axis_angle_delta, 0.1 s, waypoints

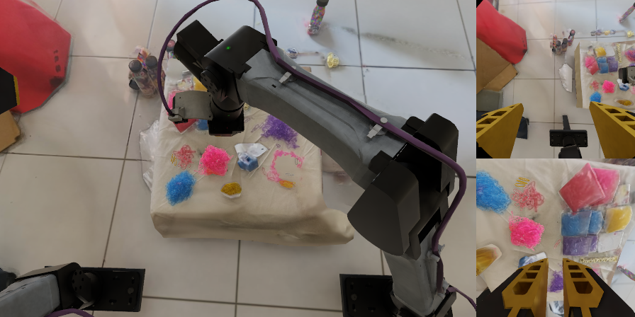R 340 48 88, 10 16 -98, 99 5 11, 15. L 274 356 312, 50 2 -87, 0 -100 -2, 93. Camera 89 1 610, 31 2 -95, 2 -100 -1

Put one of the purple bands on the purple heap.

right position: 1.4 -2.5 -1.6; rotation: -0.50 0.14 0.85 11.4; gripper: 1.6
left position: 0.0 0.0 0.0
